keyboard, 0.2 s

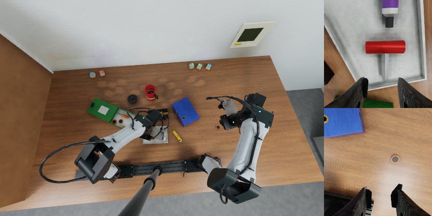R 315 681 177, -6 98 20, 96 0 29, 35. L -89 845 146, -1 100 1, -25 1 -97, 41. Camera 896, -1 94 34, 100 1 0

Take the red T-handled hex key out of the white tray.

-
